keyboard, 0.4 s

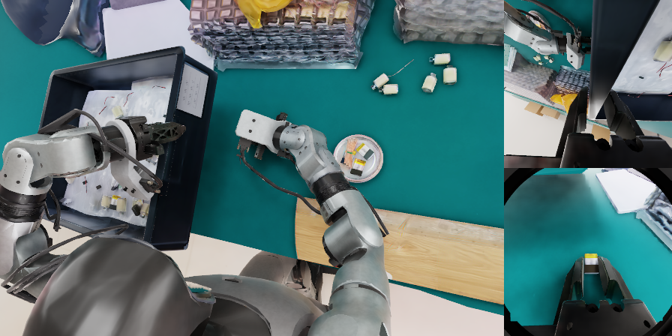R -266 694 184, -81 49 31, 36 0 93, 20. L -316 484 144, 31 88 37, -95 27 17, 20. Camera 703, -35 93 14, 94 35 0

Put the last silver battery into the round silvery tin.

R> d17 r17 s3 x11 L> x20
